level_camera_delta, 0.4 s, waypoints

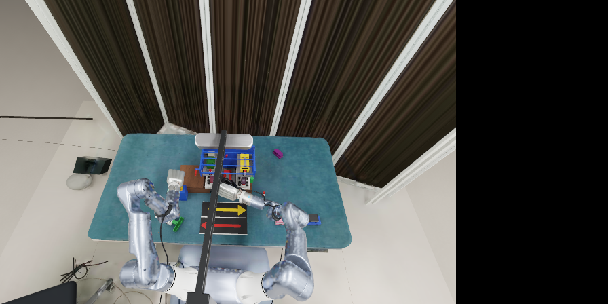R -2 1156 596, 2 71 70, -100 1 1, 40, tips -23 94 112, -39 127 134, -34 77 77, -48 82 64, -65 80 58. L -253 1136 563, 0 100 0, 3 0 100, 22, tips -6 100 113, 12 116 145, 13 82 72, 32 78 72, 49 80 66. Camera 1273, 0 82 57, 100 0 0

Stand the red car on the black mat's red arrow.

R500497449498501501486i500500500 L500500500500500500507t500500499i500500500
